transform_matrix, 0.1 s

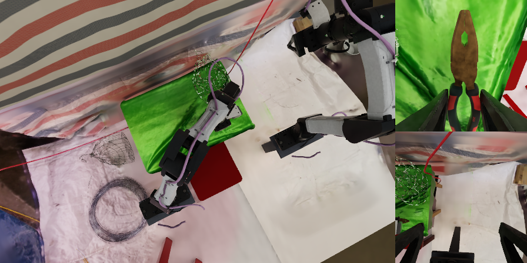R 273 -346 739, 44 3 -90, 5 -100 -1, 89. L 193 -22 467, -8 0 -100, -100 -1 8, 37. Camera 51 138 1387, 15 -8 -99, -44 -90 0
right matrix: 0.897 0.046 0.440 0.273 0.036 -0.999 0.032 -0.346 0.441 -0.013 -0.898 0.739; gripper: 0.089
left matrix: 0.005 -0.997 -0.077 0.193 -1.000 -0.005 0.004 -0.022 -0.004 0.077 -0.997 0.467; gripper: 0.037

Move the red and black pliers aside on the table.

right matrix: 0.881 0.020 0.473 0.275 0.018 -1.000 0.010 -0.349 0.473 0.000 -0.881 0.744
left matrix: 0.005 -1.000 -0.008 0.186 -1.000 -0.005 0.013 -0.050 -0.013 0.008 -1.000 0.476; gripper: 0.000
